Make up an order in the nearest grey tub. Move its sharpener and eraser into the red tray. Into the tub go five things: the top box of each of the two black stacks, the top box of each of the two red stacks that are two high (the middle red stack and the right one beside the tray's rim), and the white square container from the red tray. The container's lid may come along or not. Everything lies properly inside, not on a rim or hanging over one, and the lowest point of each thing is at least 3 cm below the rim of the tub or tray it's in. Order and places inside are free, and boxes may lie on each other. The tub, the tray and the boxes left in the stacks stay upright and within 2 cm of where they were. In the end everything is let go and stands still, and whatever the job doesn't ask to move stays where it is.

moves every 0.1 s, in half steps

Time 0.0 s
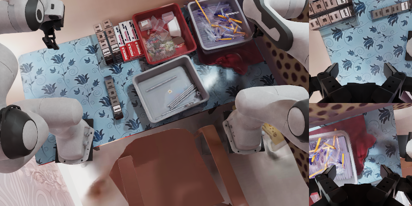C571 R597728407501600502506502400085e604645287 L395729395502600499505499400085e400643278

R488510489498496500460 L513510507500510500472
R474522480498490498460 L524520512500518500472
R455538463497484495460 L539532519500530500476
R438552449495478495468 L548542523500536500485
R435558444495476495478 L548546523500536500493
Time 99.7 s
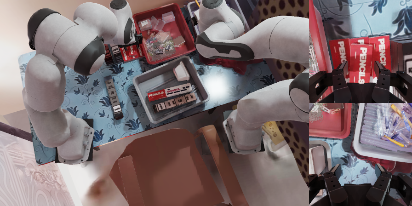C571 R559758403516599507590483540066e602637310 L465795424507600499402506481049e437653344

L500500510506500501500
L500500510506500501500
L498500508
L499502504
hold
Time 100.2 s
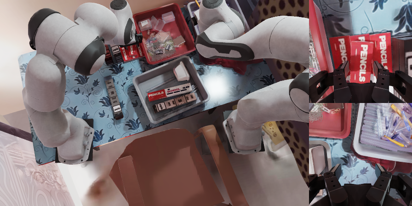C571 R559758403516599507590483540066e602637310 L465795426507600501402507481048e437653345

hold
hold
hold
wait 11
L498498498500500500460
L498498498500500500460
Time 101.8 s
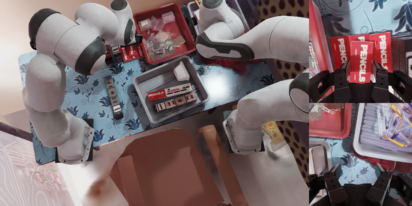C571 R559758403516599507590483540066e602637310 L465795426506600502402506481042e437653345

L498498498500500500460
L498498498500500500461
L498498498500500500461
L498498498500500498461
hold
hold
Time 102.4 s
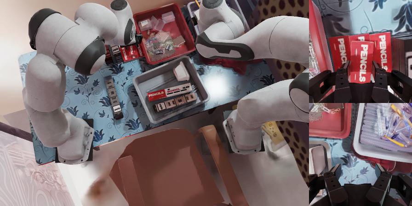C571 R559758403516599507590483540066e602637310 L465795426506600502402506481039e437653345

hold
hold
hold
hold
hold
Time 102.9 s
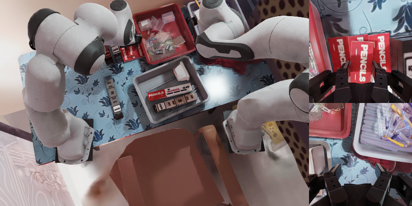C571 R559758403516599507590483540066e602637310 L465795425506600502402506481039e437653344

L504498501
L503500503
L503500503
hold
hold
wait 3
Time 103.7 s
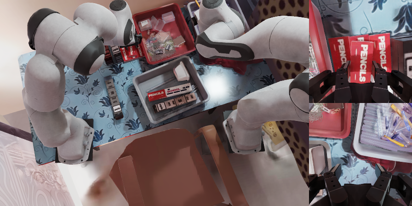C571 R559758403516599507590483540066e602637310 L465795425507600502402507481039e436653344

hold
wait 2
L503484488
L504468474
L506442454
L504420435
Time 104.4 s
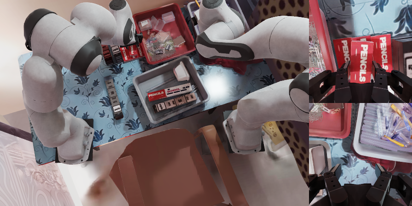C571 R559758403516599507590483540066e602637310 L466791424508600503402508482039e433650342

L506398417
L509386406495496503490
L514406403495510503490
L515430405496524501490
L515462407497536503490
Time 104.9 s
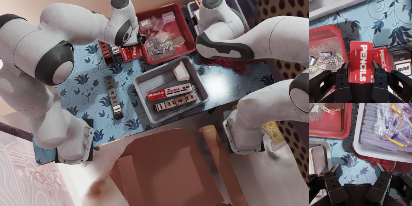C571 R559758403516599507590483540066e602637310 L472774412508600503401509491039e419641332

L515484409499542506490
L518498410499548506490
L524502411501552506490
L527504416501556506490
L526502420503556505490
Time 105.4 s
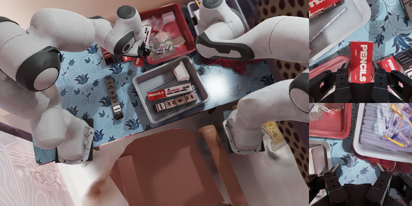C571 R559758403516599507590483540066e602637310 L478773398508600502403507522039e413639328

L528502422503556505490
L526502424503556505490
L527502424505556505490
L527502424505556503490
L527504424505556503490
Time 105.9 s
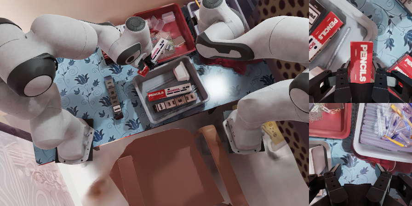C571 R559758403516599507590483540066e602637310 L486773385507600501416505554039e412638325

L527504426505556503490
L527504428505556503490
L527504428505556503490
L527504428505556503490
L526504430505556503490
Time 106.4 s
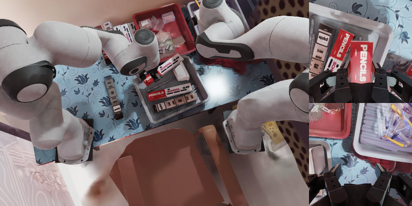C571 R559758403516599507590483540066e602637310 L494773371506600501440503580038e413638323

L526508432505556503490
L523510435505556503490
L517524442505550503490
L514538448505546503490
L504554464505530503490
